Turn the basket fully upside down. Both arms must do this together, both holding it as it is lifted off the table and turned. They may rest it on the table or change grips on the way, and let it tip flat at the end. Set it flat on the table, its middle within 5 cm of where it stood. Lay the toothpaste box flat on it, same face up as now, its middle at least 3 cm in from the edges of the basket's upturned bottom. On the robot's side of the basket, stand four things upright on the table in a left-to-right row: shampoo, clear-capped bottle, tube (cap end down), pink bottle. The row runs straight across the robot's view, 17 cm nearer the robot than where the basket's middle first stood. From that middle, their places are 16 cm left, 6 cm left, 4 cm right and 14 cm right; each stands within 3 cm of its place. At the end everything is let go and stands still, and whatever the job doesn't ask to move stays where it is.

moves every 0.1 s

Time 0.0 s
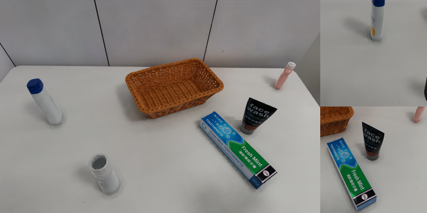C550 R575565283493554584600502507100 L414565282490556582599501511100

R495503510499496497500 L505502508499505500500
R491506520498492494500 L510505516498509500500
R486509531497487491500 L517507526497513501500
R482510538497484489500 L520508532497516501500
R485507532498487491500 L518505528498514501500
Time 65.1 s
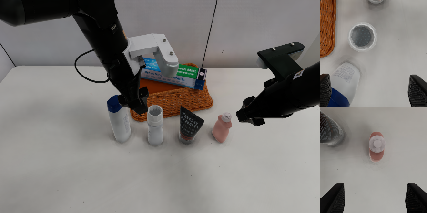C550 R551584322482591537591501541053 L487577327522597509529503404070

R501502499 L500494503
R501501499 L500495502
L501496501
L501497500
L501498500
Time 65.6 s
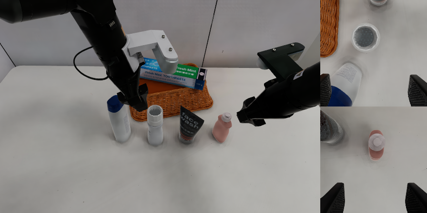C550 R551584321482591537591501541053 L487576328523597510530503405070

hold
hold
hold
hold
hold
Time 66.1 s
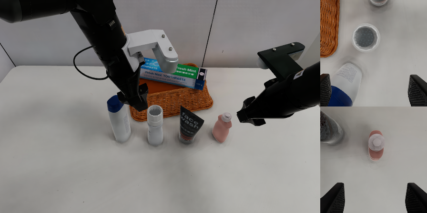C550 R551584322482591537591501541053 L487576328523597511530503405070

hold
hold
hold
hold
hold
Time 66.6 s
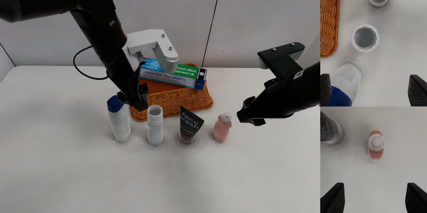C550 R551584322482591537591501541053 L487576328523597510531503405070

done
